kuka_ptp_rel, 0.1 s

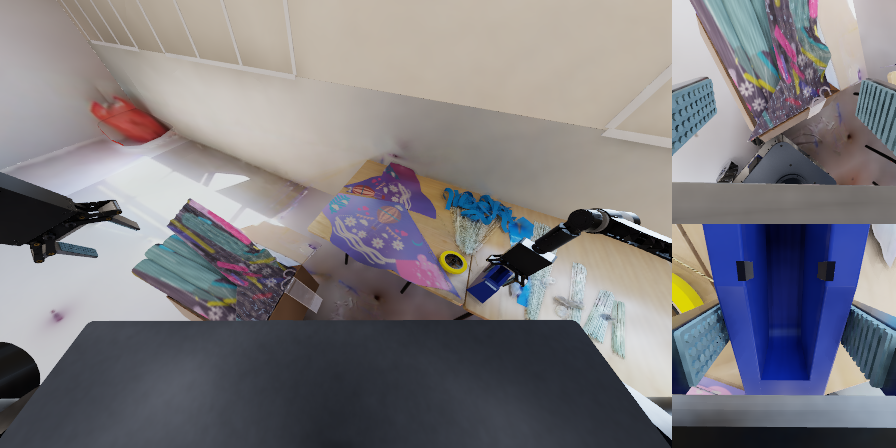R joints -23 5 -79 93 68 48, 423 -640 72, 0 0 -100, -81 -58 0, 64. L joints -45 -19 -121 82 -116 123, 358 502 428, 31 -3 -95, 63 -74 22, 84. Torso joints 67. Base. Camera 109 -2 786, 64 0 -77, 0 -100 0

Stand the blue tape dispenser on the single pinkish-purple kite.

R: PTP_REL {A1 2.17, A2 0.27, A3 -1.42, A4 -0.64, A5 1.83, A6 -1.32}
R: GRIP(48.7)
